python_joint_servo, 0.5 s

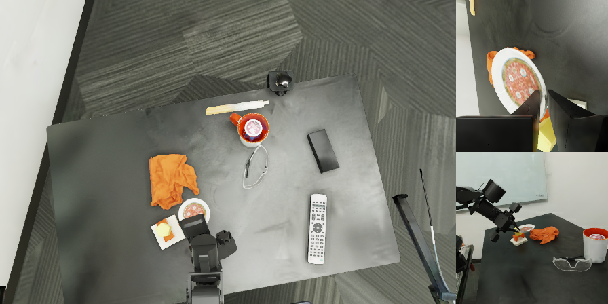R joints -10 62 37 -26 -9 79, 293 -23 118, 63 4 -77, -77 -6 -63, 5. Camera 301 -119 1211, 16 -3 -99, -22 -97 -1
arm.servo_j([-0.175, 1.085, 0.647, -0.459, -0.156, 1.374])
arm.gripper.move(0.005)

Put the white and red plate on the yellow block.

arm.servo_j([0.011, 1.043, 0.630, -0.474, -0.113, 1.461])
arm.gripper.move(0.000)
